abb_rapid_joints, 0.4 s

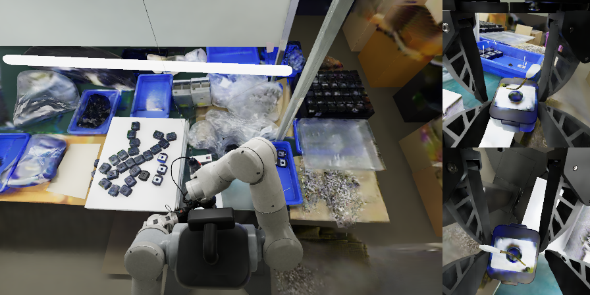R joints 45 -103 -44 -118 103 32 20, 188 18 148, -13 -10 -99, 93 34 -15, 60. L joints 139 -79 -100 -130 -1 4 -71, 177 37 137, 29 -91 -28, -93 -34 15, 46. Camera -21 -28 1197, 45 -1 -89, -5 -100 -1
T_ROB_R: MoveAbsJ [44.8,-103.0,-43.9,-118.2,103.2,31.7,19.6], vmax, fine, tool0;
T_ROB_R: g_MoveTo 60.0;
T_ROB_L: MoveAbsJ [139.2,-79.3,-100.2,-129.5,-1.3,4.1,-70.6], vmax, fine, tool0;
T_ROB_L: g_MoveTo 46.3;

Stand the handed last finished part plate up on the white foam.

T_ROB_R: MoveAbsJ [54.0,-91.0,-43.0,-121.7,94.5,34.0,33.2], vmax, fine, tool0;
T_ROB_R: g_MoveTo 61.9;
T_ROB_L: MoveAbsJ [150.0,-77.0,-118.5,-134.0,-19.0,-1.1,-72.8], vmax, fine, tool0;
T_ROB_L: g_MoveTo 29.6;
